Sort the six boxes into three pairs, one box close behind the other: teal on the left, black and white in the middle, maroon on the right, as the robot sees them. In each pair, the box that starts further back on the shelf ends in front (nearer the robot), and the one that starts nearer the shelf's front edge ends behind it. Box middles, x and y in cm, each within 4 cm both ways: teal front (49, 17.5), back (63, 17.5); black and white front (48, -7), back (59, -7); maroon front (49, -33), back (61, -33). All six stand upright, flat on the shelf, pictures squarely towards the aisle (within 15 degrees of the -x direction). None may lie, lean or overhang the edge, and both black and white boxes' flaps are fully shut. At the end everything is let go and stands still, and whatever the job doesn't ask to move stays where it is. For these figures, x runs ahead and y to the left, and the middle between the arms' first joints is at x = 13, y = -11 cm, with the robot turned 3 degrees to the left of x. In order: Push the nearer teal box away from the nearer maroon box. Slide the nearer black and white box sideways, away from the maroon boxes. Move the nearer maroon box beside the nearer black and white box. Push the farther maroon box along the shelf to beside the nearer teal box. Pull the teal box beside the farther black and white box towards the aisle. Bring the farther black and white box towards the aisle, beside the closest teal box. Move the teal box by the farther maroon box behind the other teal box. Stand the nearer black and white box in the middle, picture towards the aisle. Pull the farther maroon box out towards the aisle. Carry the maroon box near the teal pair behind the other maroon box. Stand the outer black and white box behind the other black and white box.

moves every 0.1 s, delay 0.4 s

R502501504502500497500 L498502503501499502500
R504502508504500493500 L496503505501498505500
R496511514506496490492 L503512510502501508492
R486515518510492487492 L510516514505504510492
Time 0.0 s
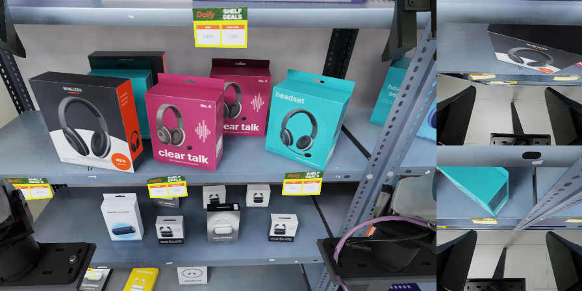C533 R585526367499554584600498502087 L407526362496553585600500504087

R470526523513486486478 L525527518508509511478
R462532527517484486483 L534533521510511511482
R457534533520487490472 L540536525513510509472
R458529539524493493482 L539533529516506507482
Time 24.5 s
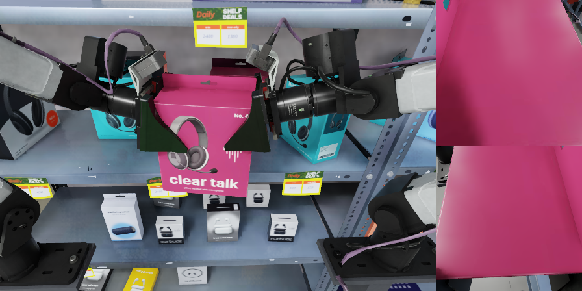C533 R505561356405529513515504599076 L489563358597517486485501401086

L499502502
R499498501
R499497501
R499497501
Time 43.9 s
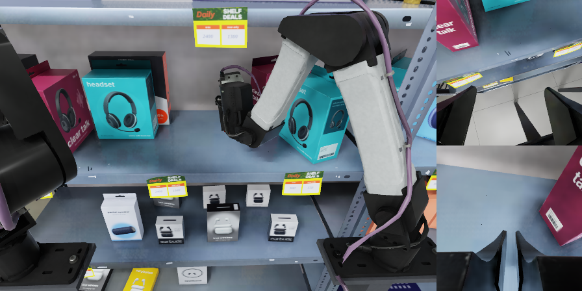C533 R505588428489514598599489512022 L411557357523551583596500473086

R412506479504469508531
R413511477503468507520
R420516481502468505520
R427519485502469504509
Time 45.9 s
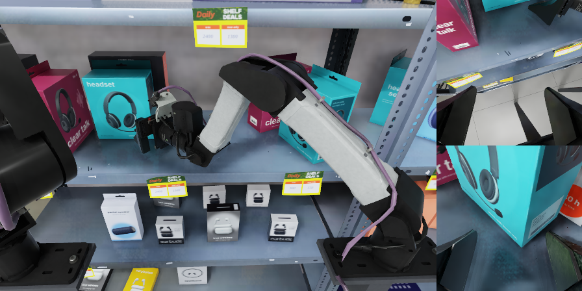C533 R447598419425504566566499575086 L411557357523551583596500473086

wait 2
R496497503
R492494506
R489494504
R489498501
R489505490
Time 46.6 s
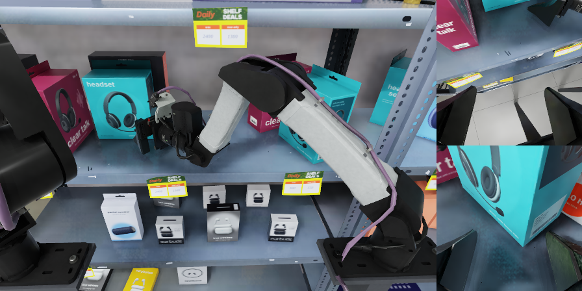C533 R447598419424504565565499576086 L411557357523551583596500473086

R489508481
R485508473
R482507467
R484507470
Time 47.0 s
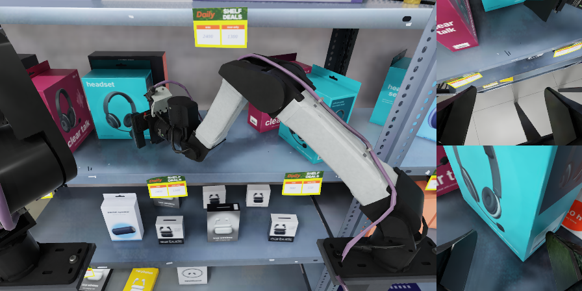C533 R444594421424502565565500576086 L411557357523551583596500473086

R489507477
R496507487
R500507493
R501506495
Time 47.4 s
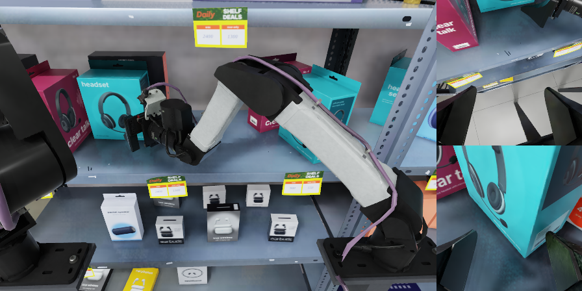C533 R439594415424502565565499576087 L411557357523551583596500473086

R501507495
R501507495
R501507495
R501506495
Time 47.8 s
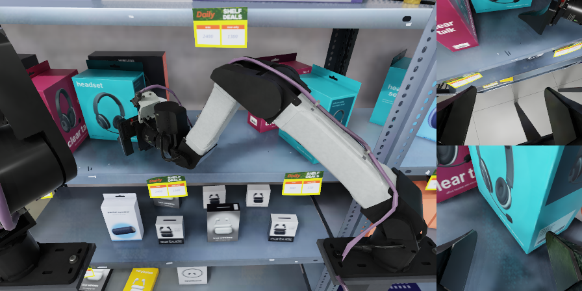C533 R438594413424502565565499576087 L411557357523551583596500473086

R501506496
R502505497
R502503500
R502502501
hold
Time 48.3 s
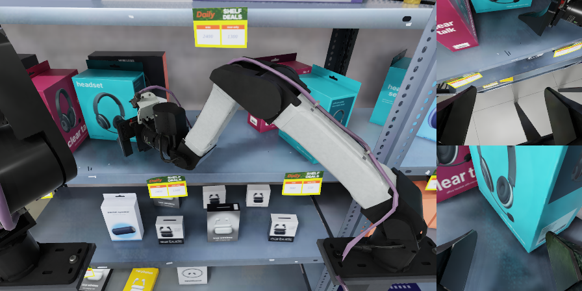C533 R437595412424503565565499576087 L411557357523551583596500473086

R501499502
R501499502
hold
hold
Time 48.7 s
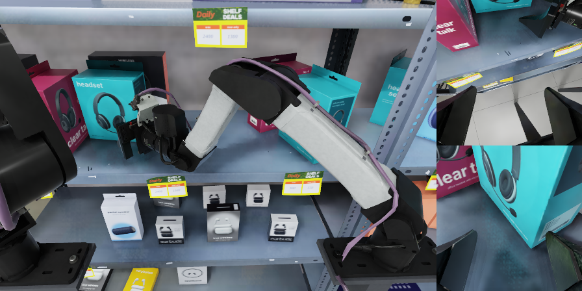C533 R438596411424504565565499576087 L411557357523551583596500473086

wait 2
R504498497
R507497493500499502500
R508494492501498502500
R505482493503496505500
R503471499504492507500
R504468503505488506500
R505475514504484504500
R507481523503481503500
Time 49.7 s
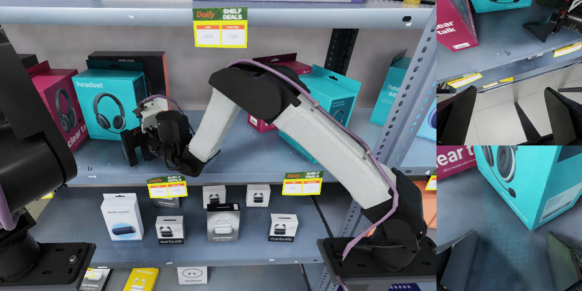C533 R441601409424508565565499576087 L411557357523551583596500473086

R507480529503482504500
R503479530503483504500
R496481520503486504500
R493490509502488502500
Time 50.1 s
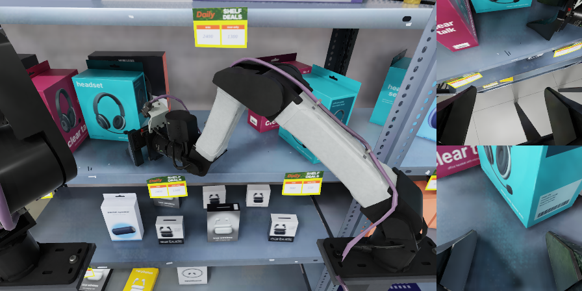C533 R445601412418507557557501582087 L411557357523551583596500473086

R491497498501491501500
R490499495501493500500
R492496497501495501500
R492492498502496501500
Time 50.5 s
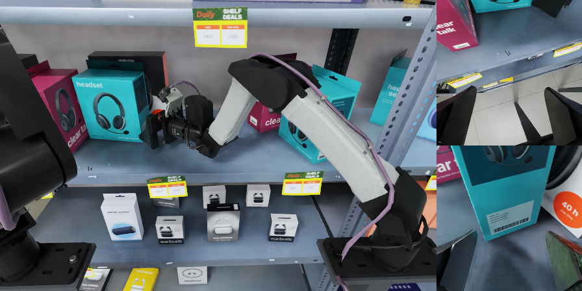C533 R449597424414502550550501586087 L411557357523551583596500473086

R492490499502496502500
R493490500502496502500
R494491500502497502500
R497496500
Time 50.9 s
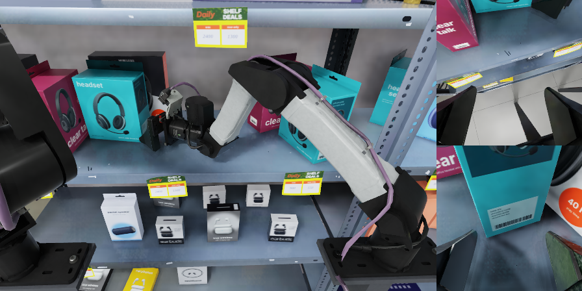C533 R448599422412504547547502588087 L411557357523551583596500473086

hold
hold
hold
hold
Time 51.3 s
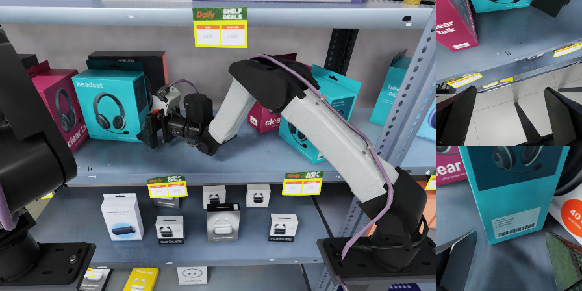C533 R446596422410502544544501590087 L411557357523551583596500473086

hold
hold
hold
hold
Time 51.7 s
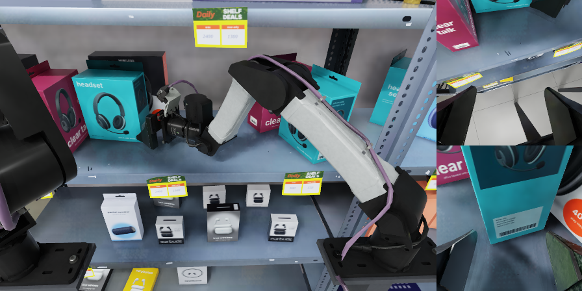C533 R446596422410502544544501590087 L411557357523551583596500473086

R500498504500497500500
R499497507500494500500
R498498509500490500500
R500502512499489499500
R500506510498487498500
R499509506498486497500
R497509502498485497500
R498509502497486497500
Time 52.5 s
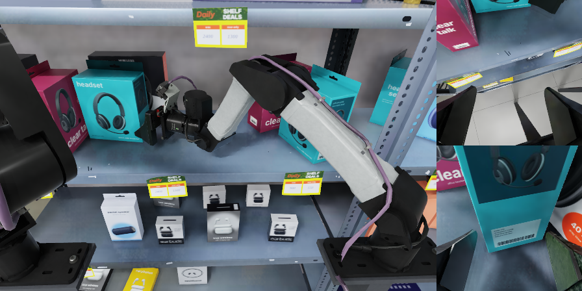C533 R445593425407499537537500593087 L411557357523551583596500473086

R498509502497487497500
R498509503497487497500
R496509503497489498500
R494509502497491498500
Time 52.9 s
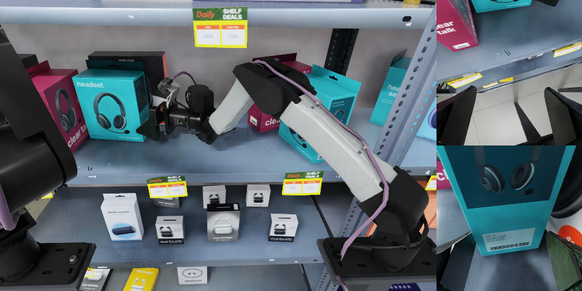C533 R443594427403499523523500597087 L411557357523551583596500473086

R491509499497496497500
R487509496497501497500
R483508495497503497500
R479508495497505498500
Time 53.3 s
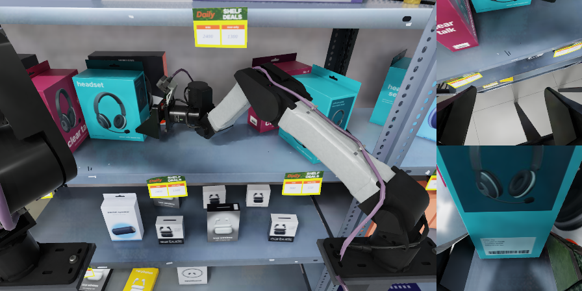C533 R441594428401498511511500599087 L411557357523551583596500473086

R478508495498505498500
R482509496498506498500
R489509497498504498500
R493509497498503498500
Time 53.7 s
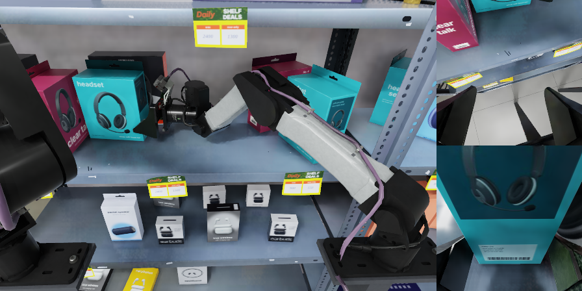C533 R437594428401499510510500599087 L411557357523551583596500473086

R495509497498502498500
R495508497498502498500
R496508497498501498500
R496508497498501498500
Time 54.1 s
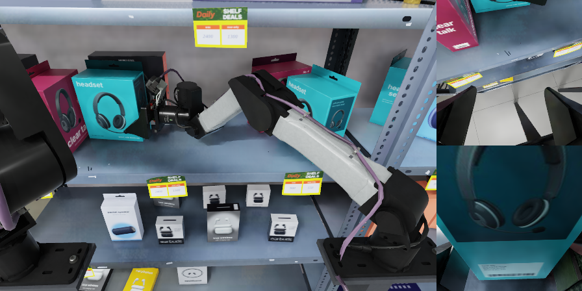C533 R434594428401499514514501599087 L411557357523551583596500473086

R496508496
R497506497
R498506496
R499505497
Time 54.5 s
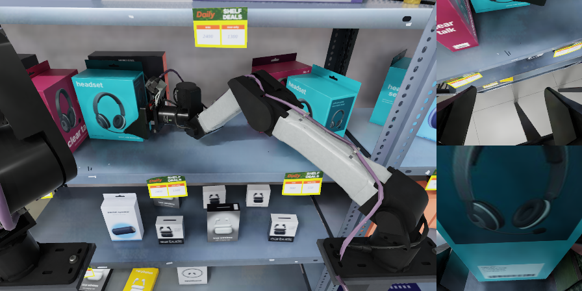C533 R434594428401499515515501599087 L411557357523551583596500473086

R500503497
R500502498
hold
hold
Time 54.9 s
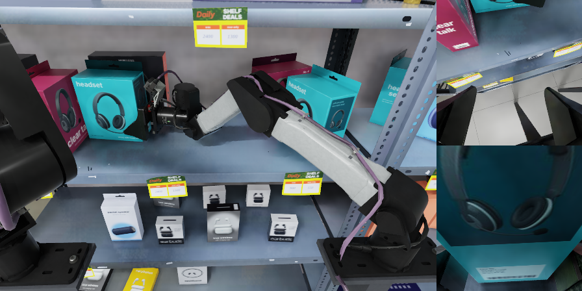C533 R433595427401501516516502599087 L411557357523551583596500473086

R501501500500500500460
R501501500500500500460
R501501500500500500460
R501501500500500500460
R501501500500500500460
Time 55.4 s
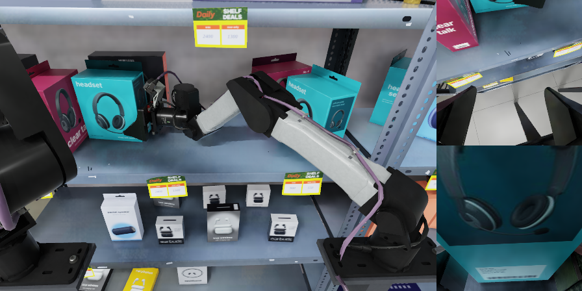C533 R433596427401501516516502599082 L411557357523551583596500473086

R501501500500500500460
R502500497500499500490
R503499494500498500490
R507497486500495500490
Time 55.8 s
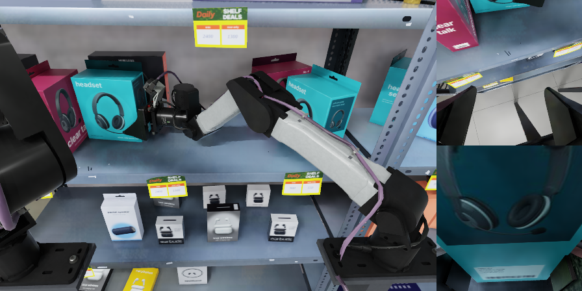C533 R433596427401501516516502599079 L411557357523551583596500473086

R511495478500491500490
R515496468499487499490
R517496461499483498490
R516497462499483498490
R515497465498484498490
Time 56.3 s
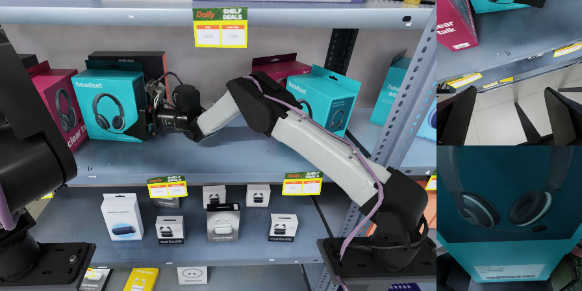C533 R434596426401499515515501599079 L411557357523551583596500473086

R512497473498487498490
R510497479498489498490
R507497485498491498490
R506497489498493498490
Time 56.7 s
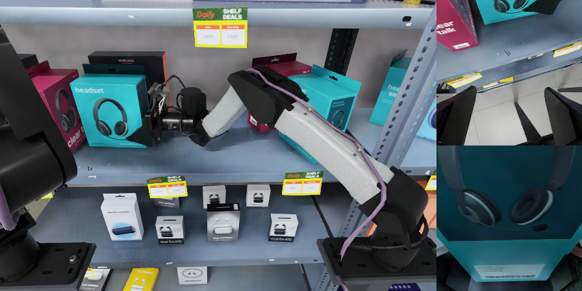C533 R438596417400499505505500600079 L411557357523551583596500473086

R506497491498494498514
R506497492498495498510
R506497492498495498509
R504492496499497499500
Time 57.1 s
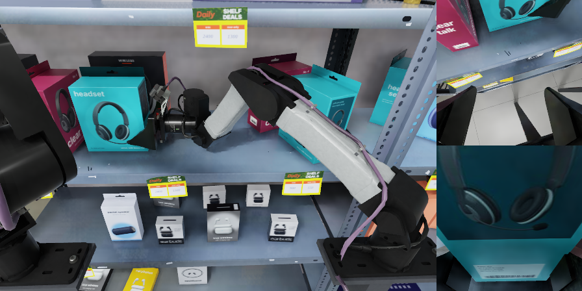C533 R439596414400499500500500600078 L411557357523551583596500473086

R501484502
R500482504
R499483505502501502500
R499483505503501503500
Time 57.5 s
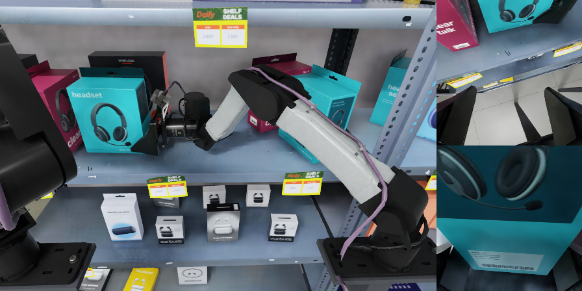C533 R440600410400502495495504600087 L411557357523551583596500473086

R498484504503501504500
R498485504503501504500
R498486504503501504500
R498487504503501504500
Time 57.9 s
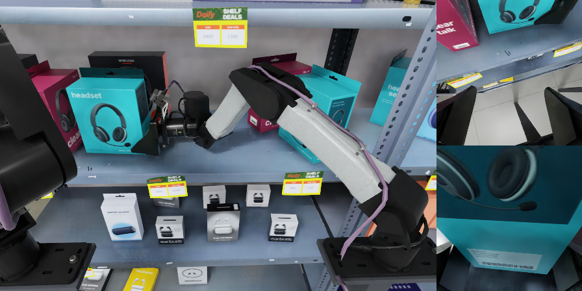C533 R440599410400504494494506600087 L411557357523551583596500473086

R498488504503501503500
R498490503503501503500
R499492503503501502500
R499495503
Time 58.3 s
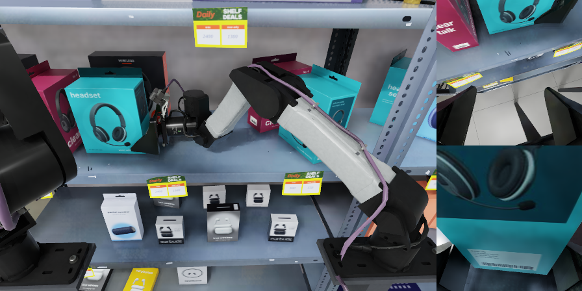C533 R440598410400503494494506600087 L411557357523551583596500473086

R499500502
R500509501
R501514501498501497500
R501514500497501497500
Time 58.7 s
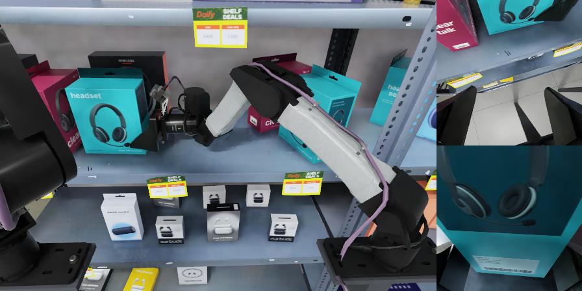C533 R440593410400499494494501600087 L411557357523551583596500473086

R501513500498500497500
R500513500497500497500
R504510500498502498500
R508505501500504500500
R514504498500505500500
R520501496500505501500
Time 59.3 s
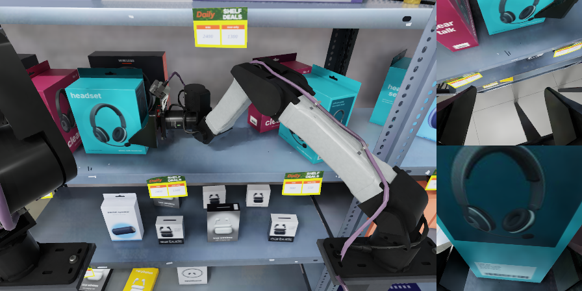C533 R439592410400499494494501600087 L411557357523551583596500473086

R525489498501504503500
R526479499503502505500
R530478499502500505500
R533480498501499505500
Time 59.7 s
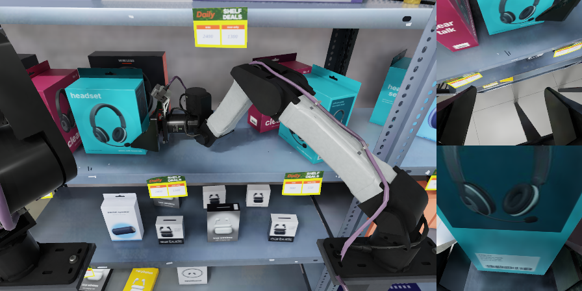C533 R443597409400501496496504600087 L411557357523551583596500473086

R531486497499495503500
R526490497498492502500
R521489510498490501500
R519487523498488501500
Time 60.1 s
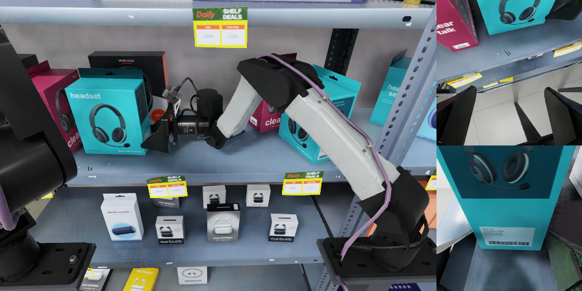C533 R451595410400500500500504600087 L411557357523551583596500473086

R524483545499494500500
R531490559496500498500
R529518557490507494500
R520538553486512492500
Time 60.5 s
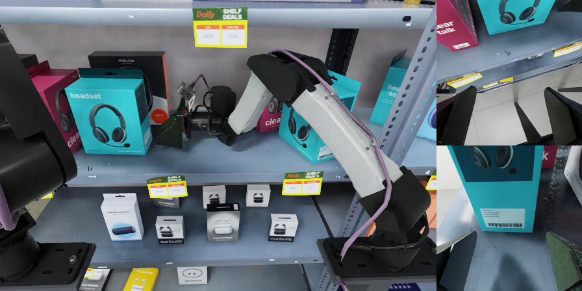C533 R458590414400497494494504600087 L411557357523551583596500473086

R505551545487513492500
R493554542490513493500
R489549535494511494500
R489544529497510495500
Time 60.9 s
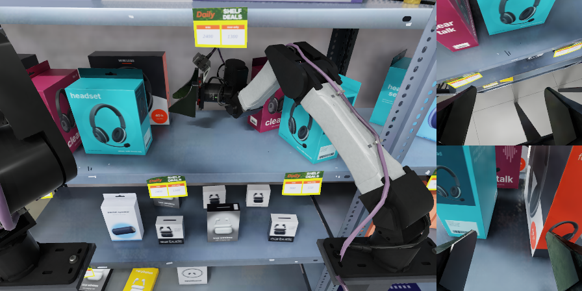C533 R468579437400494500500498600087 L411557357523551583596500473086

R492538517497507496500
R493533509497505497500
R494530503497503497500
R495527499497502497500
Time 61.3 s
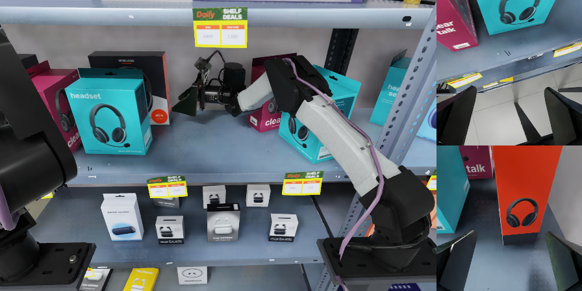C533 R466586449401497511511501599087 L411557357523551583596500473086

R495526498497501497500
R496526497497501498500
R496525497496500498500
R496523497497500498500
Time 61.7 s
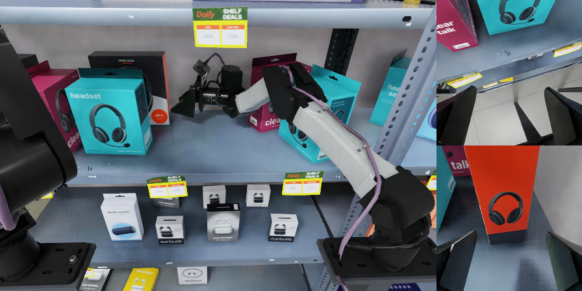C533 R465588452401498514514500599087 L411557357523551583596500473086

R498515498
R499505500
R500497501
R501495501
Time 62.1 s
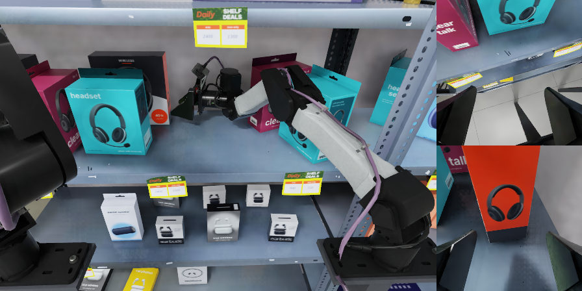C533 R464594452401500514514503599087 L411557357523551583596500473086

R501496501
R501496501
R501497501
R501497501
